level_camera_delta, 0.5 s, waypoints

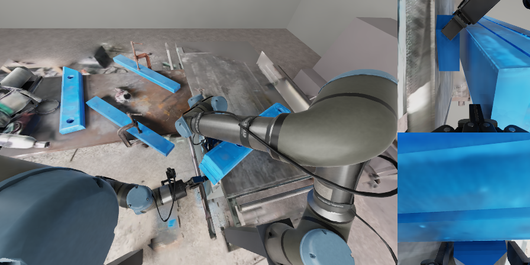R 174 684 322, 47 70 -53, -74 -1 -67, 68. L 104 648 177, 92 -4 38, -5 -100 0, 0. Camera 705, 8 84 54, 100 -9 0

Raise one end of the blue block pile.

R485498518493500493499 L501495502502500499500
